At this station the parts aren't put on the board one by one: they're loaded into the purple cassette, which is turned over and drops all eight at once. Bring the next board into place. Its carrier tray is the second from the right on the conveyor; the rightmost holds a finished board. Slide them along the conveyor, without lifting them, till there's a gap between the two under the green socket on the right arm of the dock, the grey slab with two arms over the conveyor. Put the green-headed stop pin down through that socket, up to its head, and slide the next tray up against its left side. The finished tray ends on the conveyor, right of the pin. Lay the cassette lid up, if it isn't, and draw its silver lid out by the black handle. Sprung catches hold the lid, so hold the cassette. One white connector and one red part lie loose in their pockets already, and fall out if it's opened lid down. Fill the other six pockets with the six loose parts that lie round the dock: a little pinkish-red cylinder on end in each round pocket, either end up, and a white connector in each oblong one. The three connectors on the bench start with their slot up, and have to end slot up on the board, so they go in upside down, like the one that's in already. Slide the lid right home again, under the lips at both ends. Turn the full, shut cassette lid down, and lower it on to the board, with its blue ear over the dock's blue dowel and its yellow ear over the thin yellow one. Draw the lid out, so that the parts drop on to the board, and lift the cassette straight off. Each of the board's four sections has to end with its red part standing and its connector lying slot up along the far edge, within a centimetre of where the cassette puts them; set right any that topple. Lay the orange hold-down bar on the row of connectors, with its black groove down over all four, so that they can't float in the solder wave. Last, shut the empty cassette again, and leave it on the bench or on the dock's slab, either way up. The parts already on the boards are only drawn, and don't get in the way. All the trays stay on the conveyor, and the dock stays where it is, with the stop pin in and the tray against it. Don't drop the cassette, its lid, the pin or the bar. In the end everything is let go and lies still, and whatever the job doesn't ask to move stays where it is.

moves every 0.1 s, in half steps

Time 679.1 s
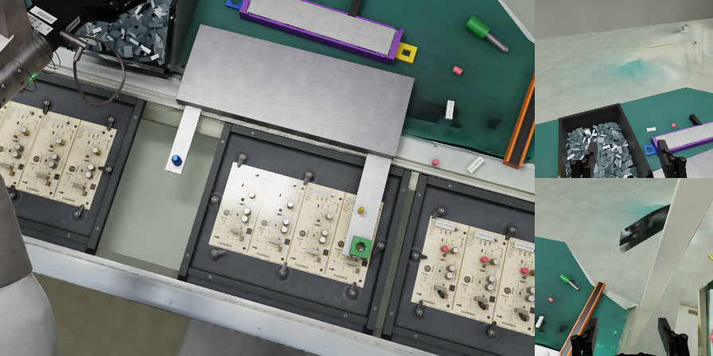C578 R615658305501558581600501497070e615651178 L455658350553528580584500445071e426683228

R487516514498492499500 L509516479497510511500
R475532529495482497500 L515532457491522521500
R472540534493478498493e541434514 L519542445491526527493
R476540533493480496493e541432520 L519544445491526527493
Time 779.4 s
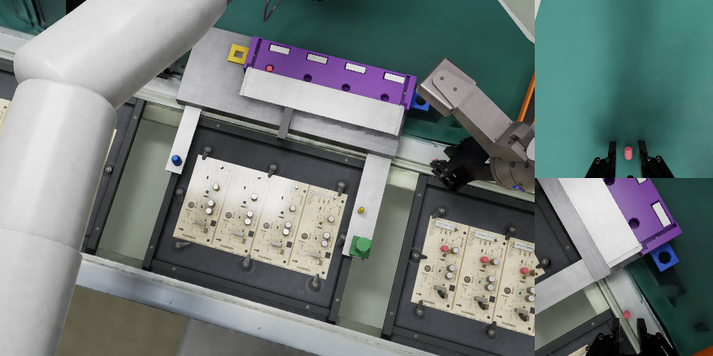C578 R554707302475594525571501570019e621632224 L514712371514598513520510402024e458624299

L499504498
L499504496
L499504496
L499504496
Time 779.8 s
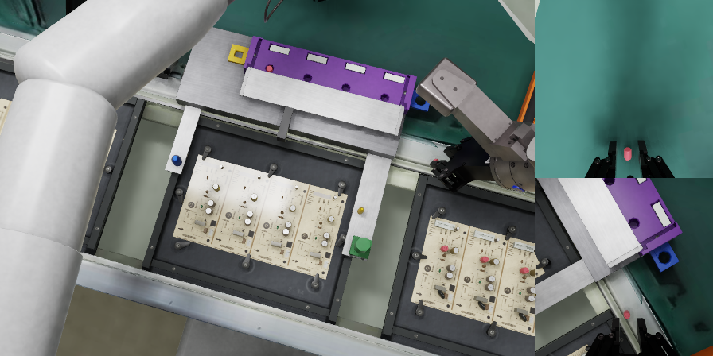C578 R554707302475594525571501570019e621632224 L514712370514598513519510402024e458624299

L498504499
L498504499
L498504499
L499504498
L499504498
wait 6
L498504499500502500494
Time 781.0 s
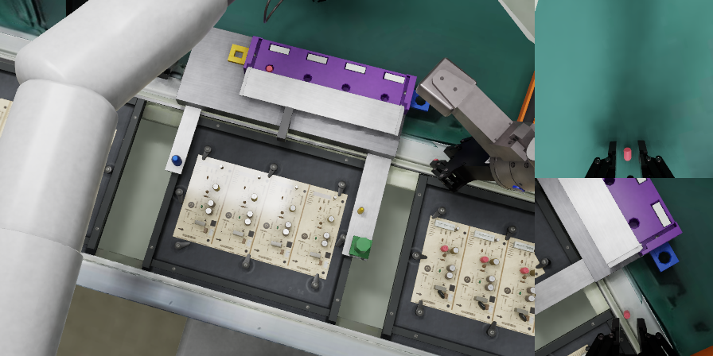C578 R554707302475594525571501570019e621632224 L514713370514598512519509402023e458624299

L498510499500502500494
L498508499500500500488
L496506499500498500489
L496506499500498500491
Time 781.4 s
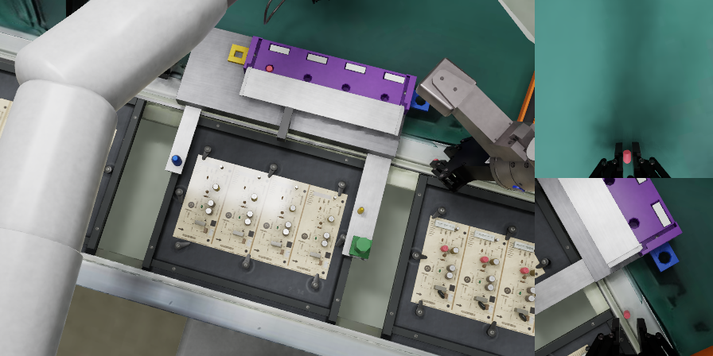C578 R554707302475594525571501570019e621632224 L515713370514598512518510402010e458625299

L496504501500498500494
L496502501500500500495
L496502501500500500495
L496502501500500500495
L496472499500498500504
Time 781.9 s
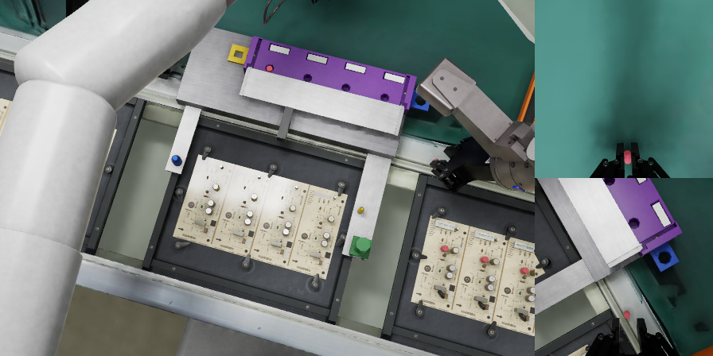C578 R554707302475594525571501570019e621632224 L514713370514598512519509402007e456624299

L498442499
L502432493508494490500
L504444484511490480500
L498462468514488474500
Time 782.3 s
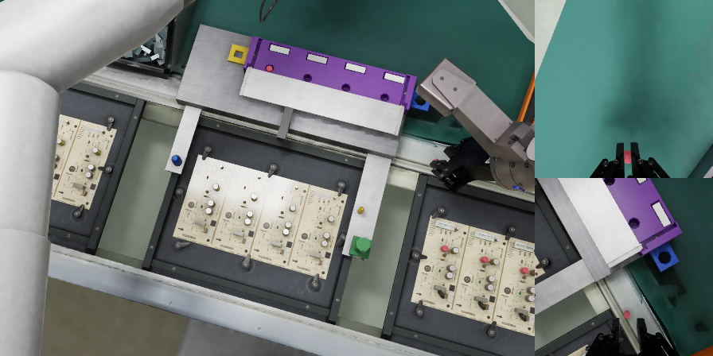C578 R554707302475594525571501570019e621632224 L513703368521596519526514404007e443622300

L502470462515486469500
L502476452514486467500
L500476454516484467500
L498480455516484469500
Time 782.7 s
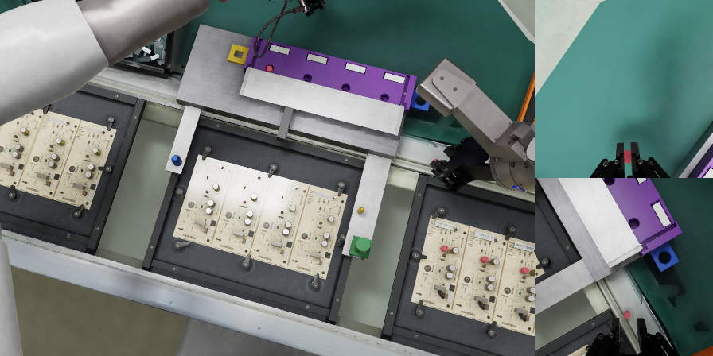C578 R554707302475594525571501570019e621632224 L513698362536587533538518409007e423632295

L498482455515484469500
L498484455516484467500
L496486455516484467500
L494492454515484469500e446538444
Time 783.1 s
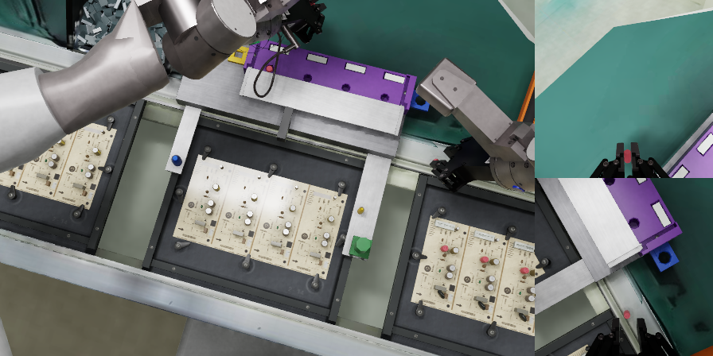C578 R554707302475594525571501570019e621632224 L513694353551570550554519418007e409645283

L494494456515482471500
L494498456517482471500
L496500455516484469500
L494506454515484471500
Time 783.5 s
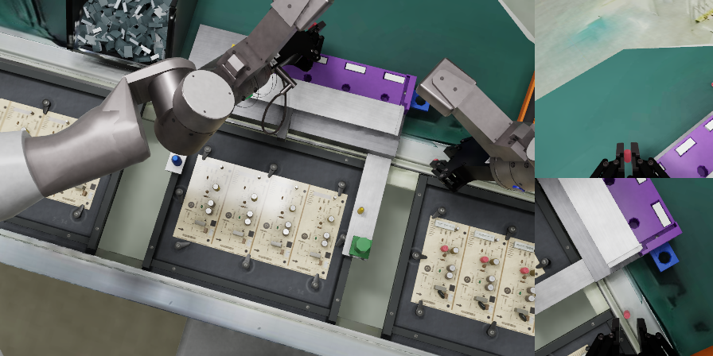C578 R554707302475594525571501570019e621632224 L513692346557550565568516429007e402651273

L493506456515484471500
L494510454515484469500
L493514456513484472500
L498516468506492484500
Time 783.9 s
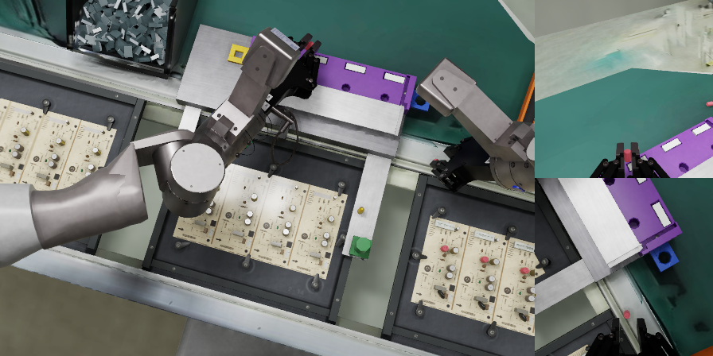C578 R554707302475594525571501570019e621632224 L511692339557531576578508438007e399657264

L501512473505492486500
L497502480510490483500
L499510473506492484500
L497512482504494491500
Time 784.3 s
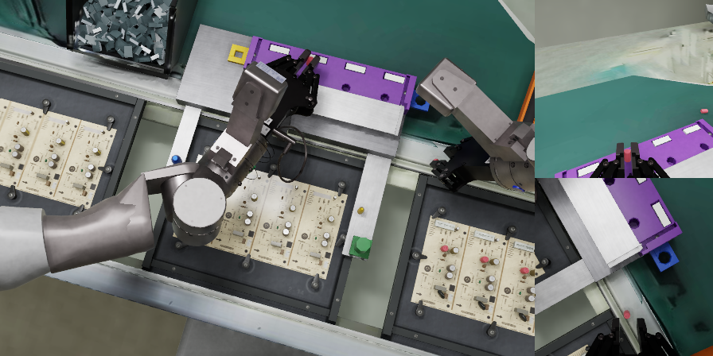C578 R554707302475594525571501570019e621632224 L511693335556520581582503443007e400660261

L499510490502496493500e507518481
L498512492502496493500
L497512495502494493500
L498512494505494495500
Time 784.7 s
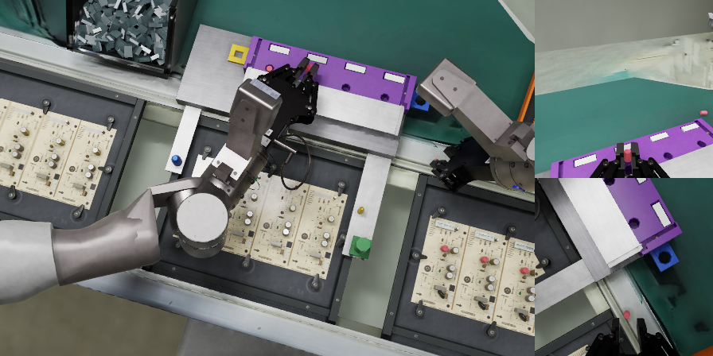C578 R554707302475594525571501570019e621632224 L511695333554515583584501445007e401663258

L500512494503496495500
L499510496
hold
hold
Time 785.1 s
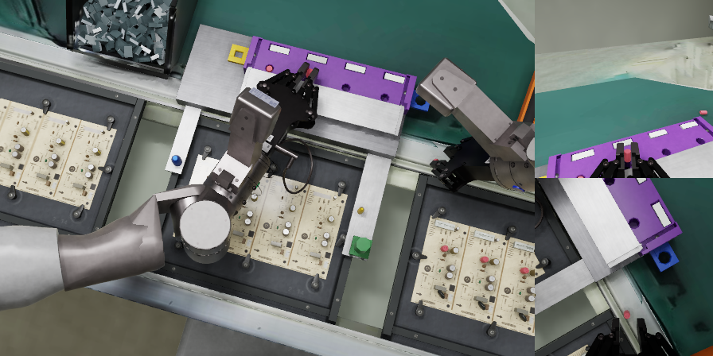C578 R554707302475594525571501570019e621632224 L511696332553514584584500446007e402665257

hold
L500502500
L501506502
L500508500
L500508500
L502506499
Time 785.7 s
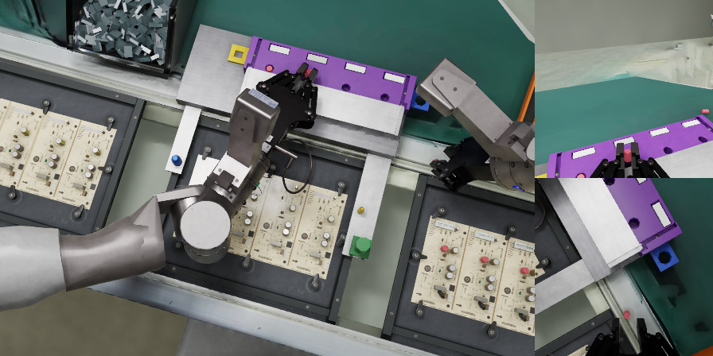C578 R554707302475594525571501570019e621632224 L510697332553514584585500447007e403665257

L502506499
L502506499
L501506498
L501504498
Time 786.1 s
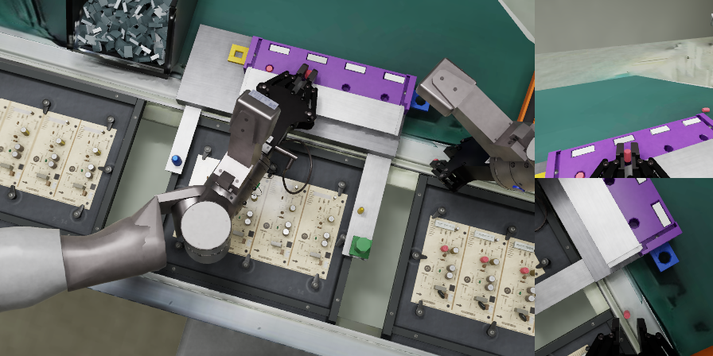C578 R554707302475594525571501570019e621632224 L510698332553514584585500447007e403665257

hold
hold
hold
R497510503 L502500499500500500514
R492518508 L502500499500500500512
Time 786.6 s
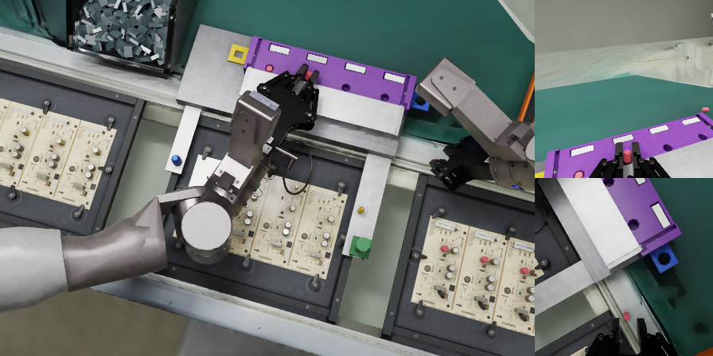C578 R554707302475594525571500570019e620632225 L511698332553514584585500447014e403665256

R491526506 L500500500500500500510
R493528504
R496522501499500498494e497490513 L496474499503506503500
R498514501499500498494e499482513 L493448498505512509500
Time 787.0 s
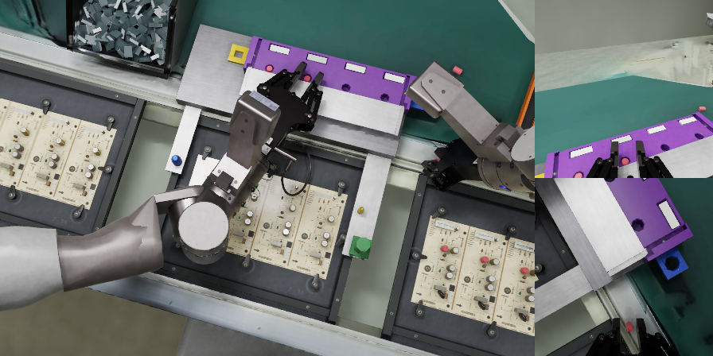C578 R553712303475594525571501570018e619633226 L511698332554514583584501445020e402665257

R503504503499500498490 L488452501509518516500
R503500503500500500491 L484468502511524520500
R501472502500500500493 L479486499512526524500
R499446502500500500495 L479492497513526526500
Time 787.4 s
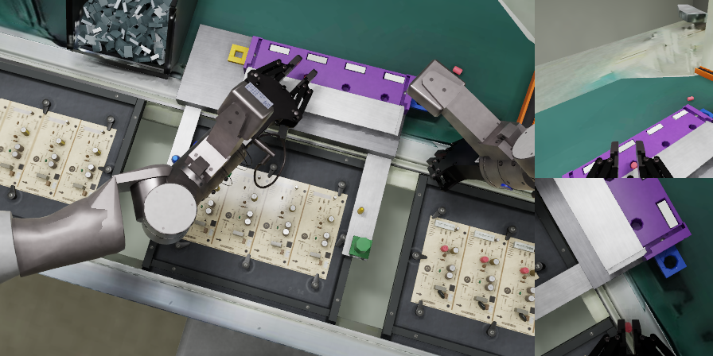C578 R553709303476594524571501570007e619630228 L508691330567518572570517431020e393653259

R483434521502494501495e500458523 L479496497513528526500
R469440533502490501495e489452542 L477496500514528527500
R461454548501486498504 L478496502512524524500
R454468552501484498500 L482494501510520520500
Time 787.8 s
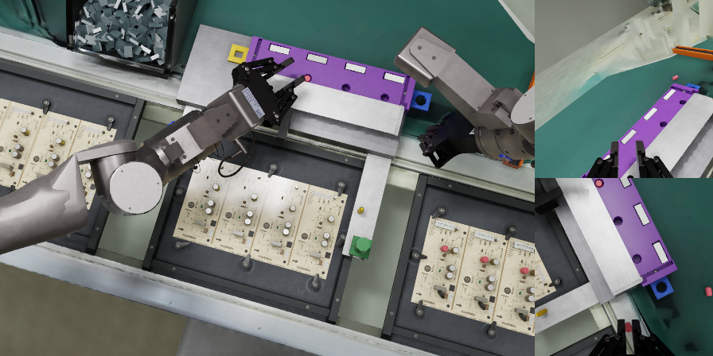C578 R548699308473594523567501574007e618623234 L505691329575524562554532422020e387644260

R455480547502486499500 L485494500509518516500
R450488544502488499500 L486494502509518516500
R443492544499488498500e452470560 L484496500509518518500
R442494540500488500500e451466557 L482496503509516518500
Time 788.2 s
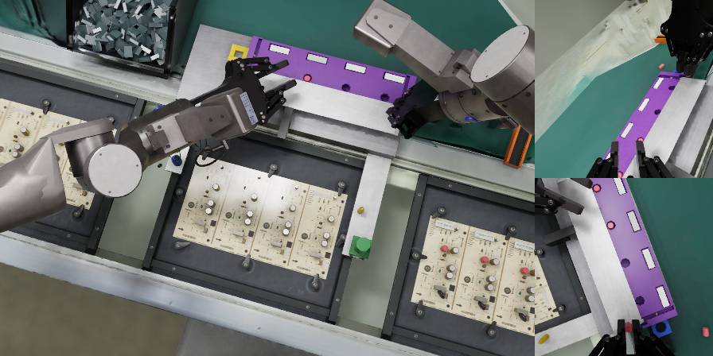C578 R536697317471594520559501581007e608619247 L502691328580531551536543417020e384637260

R447496541501490498500 L484496502509518516500
R444502540501490498500 L486496502509520516500
R439502537500488500500 L483496505509516516500
R452512531500492500500 L482494503511520520505
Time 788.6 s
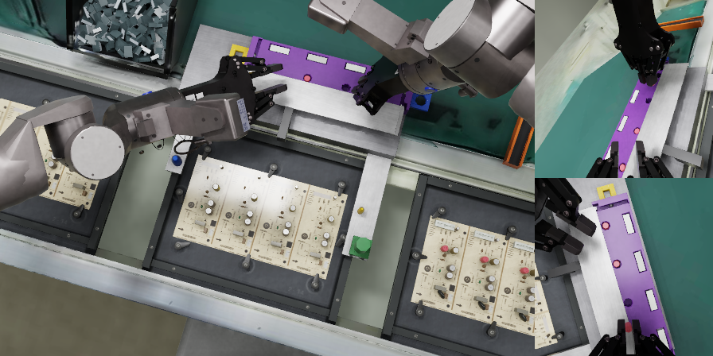C578 R526697324470594518553501585007e600616255 L500692327582538543521549416020e382633260

R462520527500494500500 L480492501512526524505
R478518512e472492518 L477490506515526525500
R492510502e486486510 L477490508515526525500
R503500503 L478490504512526524500
